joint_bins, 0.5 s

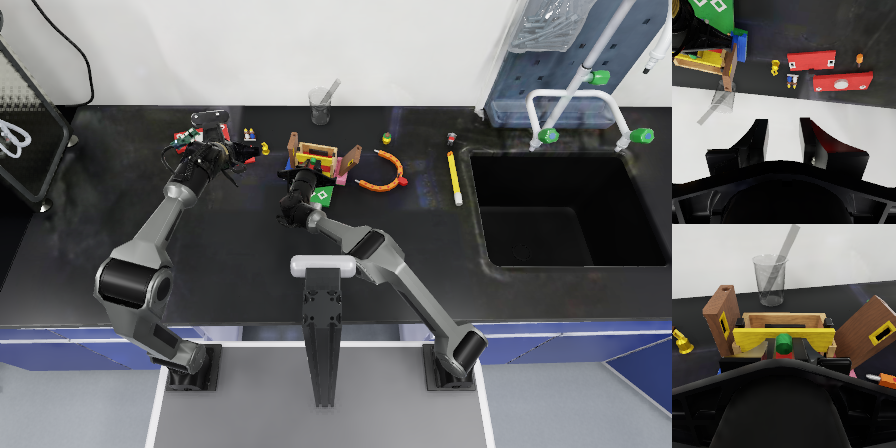R joints 48 151 -121 -82 53 -72, 544 31 92, 92 -18 -34, -19 -98 0, 16. L joints -15 92 -81 13 43 -27, 440 217 268, 68 -2 -74, -6 99 -8, 29. Camera -199 -12 1038, 50 -2 -87, -1 -100 2

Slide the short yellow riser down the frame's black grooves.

129 136 126 124 128 136 0 128 128 128 128 128 128 89
